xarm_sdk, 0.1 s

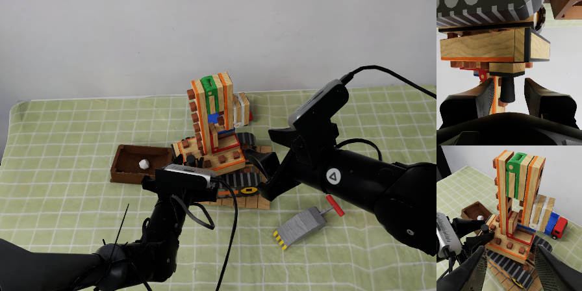R 275 -49 299, 62 60 -50, 70 -72 0, 45. L 332 87 150, 94 -20 -28, 20 98 -1, 37. Camera 13 -3 711, 54 5 -84, 1 -100 -5
right.set_servo_cartesian([274.6, -48.6, 298.9, 179.6, -60.0, 44.4])
right.set_gripper_position(385)
left.set_servo_cartesian([332.2, 87.0, 149.8, -177.5, 74.0, 170.8])
left.set_gripper_position(318)

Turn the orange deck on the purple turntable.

right.set_servo_cartesian([274.5, -48.5, 298.9, 179.8, -60.0, 44.2])
right.set_gripper_position(387)
left.set_servo_cartesian([332.3, 86.9, 149.9, -177.5, 74.0, 170.9])
left.set_gripper_position(272)
